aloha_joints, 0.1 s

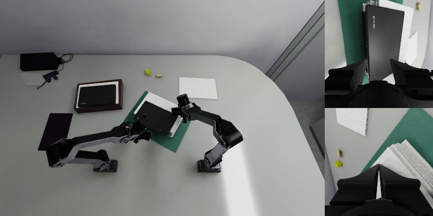R joints 28 91 44 -6 11 -76, 347 -141 104, 61 11 -78, -77 -15 -62, 0. L joints -60 69 36 -19 -21 65, 203 63 145, 59 -33 -74, 65 -34 68, 50. Camera -198 -16 1028, 50 -1 -86, 0 -100 1
[-1.046, 1.196, 0.620, -0.336, -0.372, 1.126, 0.57, 0.492, 1.595, 0.765, -0.098, 0.187, -1.321, 0.00]

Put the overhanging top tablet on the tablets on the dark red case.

[-1.063, 1.278, 0.583, -0.237, -0.389, 1.118, 0.57, 0.497, 1.621, 0.746, -0.051, 0.184, -1.324, 0.00]
